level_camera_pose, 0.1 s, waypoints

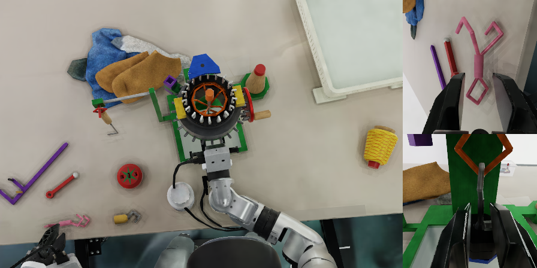R 17 856 262, -16 -5 98, 99 -3 16, 17. L -300 891 26, 18 58 79, 16 78 -61, 26. Camera 927, 0 96 26, 100 0 0
R504714315484495598599497516017 L425723257518558579516578439026

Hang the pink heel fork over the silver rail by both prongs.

R504713315484495598599497516018 L426724259518558580517578440027
